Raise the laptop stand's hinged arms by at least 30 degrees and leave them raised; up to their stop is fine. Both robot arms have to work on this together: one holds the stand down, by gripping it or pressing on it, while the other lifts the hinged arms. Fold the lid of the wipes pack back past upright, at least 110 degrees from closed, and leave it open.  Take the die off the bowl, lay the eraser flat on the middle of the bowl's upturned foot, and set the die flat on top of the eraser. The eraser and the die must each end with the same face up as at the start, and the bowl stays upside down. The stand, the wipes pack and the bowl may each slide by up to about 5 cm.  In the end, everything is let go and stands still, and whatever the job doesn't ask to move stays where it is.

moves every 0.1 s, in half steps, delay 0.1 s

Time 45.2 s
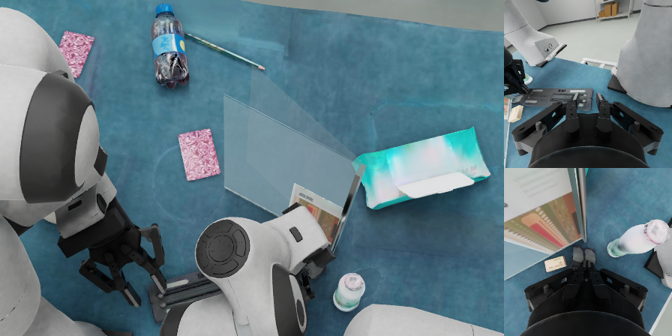C569 R517802318533593515550495414001e515683209 L458798307546561436412524460036e439646310

R494508468481506496499 L506514499
R494508470483504496499 L504514500e511512523
R495508474485504496499 L504514500
R493508475486504498499 L504512500
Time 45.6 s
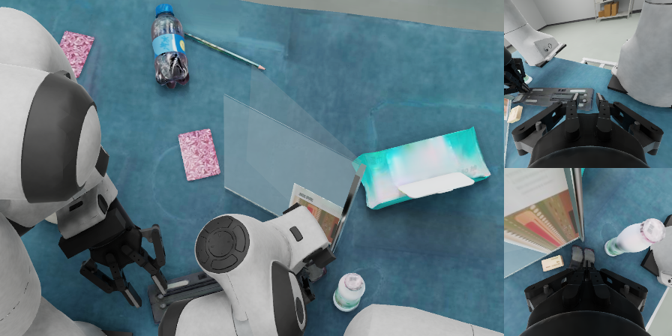C569 R517802316534593512550493413001e514683209 L458799307546561436411524460036e439647311

R493508475486504498499 L502510500
R493508475486504498499 L500508502
R493508477486504498499 L499506506
R493508477486504498499 L499502508
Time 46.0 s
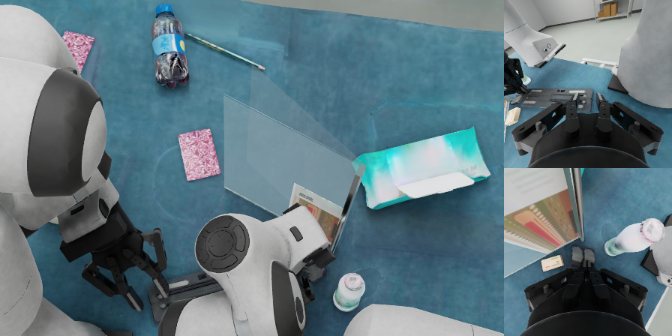C569 R517802316534593512549493413001e514683209 L459800306546561435412525461036e440647312

R493508477488504497499 L501500508
R493508477488504497499 L502498504
R493508477488504497499 L502496502
R493508477488504497499 L502496498
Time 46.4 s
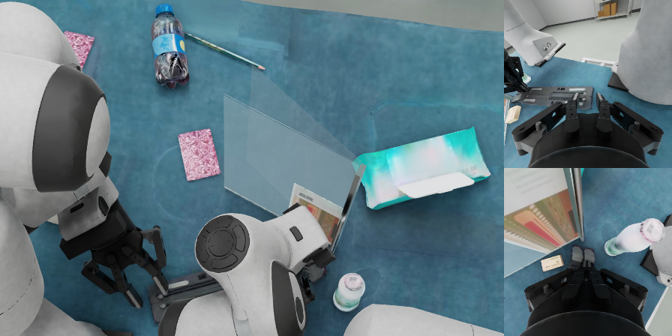C569 R517802316534593512549493413001e514683209 L459800307546561436412525461036e441648313

R493508477488504497499 L502496498
R493508477488504497499 L502496498
R493508477488504497499 L502496498
R493508477488504497499 L502496498
R493508477488504497499 L502496498
R493508477488504497499 L502496498
R493508477488504497499 L502496498
R494510483492502499499 L508496497
R495510491498502500499 L514496498500504498500
R495512493502500502499 L520496500
R495512495508500503499 L525496503
R495512495508498501499 L525498505
